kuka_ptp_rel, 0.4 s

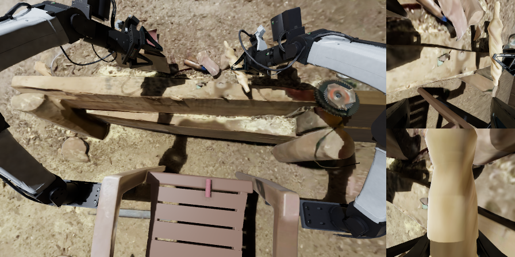R joints 24 132 107 -29 -31 27, 486 -116 91, 24 68 -69, 22 -73 -64, 32. L joints -17 117 99 -38 37 -42, 456 181 171, 26 -71 -66, 10 -66 74, 70. Camera 60 1 564, 34 6 -94, 8 -100 -4

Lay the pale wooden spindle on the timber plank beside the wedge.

R: PTP_REL {A1 4.24, A2 -0.42, A3 -4.49, A4 10.25, A5 -1.71, A6 10.66}
R: GRIP(20.1)
L: PTP_REL {A1 -0.67, A2 1.75, A3 0.67, A4 1.87, A5 4.21, A6 -3.32}
L: GRIP(69.8)
